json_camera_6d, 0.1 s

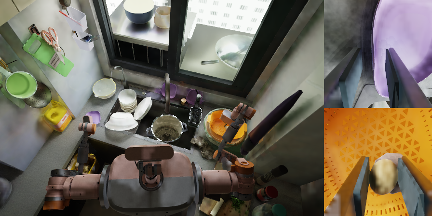R 470 136 1351, 5 49 87, 77 54 -35, 25. L -535 133 1455, -11 5 99, -16 -99 4, 21. Camera 1507, 2 -56 -83
{"right": {"position": [0.470, 0.136, 1.351], "rotation": [0.640, -0.685, 0.347, 0.767, 0.538, -0.350], "gripper": 0.025}, "left": {"position": [-0.535, 0.133, 1.455], "rotation": [-0.981, 0.152, -0.117, -0.157, -0.987, 0.037], "gripper": 0.021}}

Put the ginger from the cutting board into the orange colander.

{"right": {"position": [0.473, 0.151, 1.378], "rotation": [0.643, -0.684, 0.346, 0.764, 0.542, -0.349], "gripper": 0.010}, "left": {"position": [-0.534, 0.133, 1.455], "rotation": [-0.982, 0.150, -0.116, -0.155, -0.987, 0.037], "gripper": 0.020}}
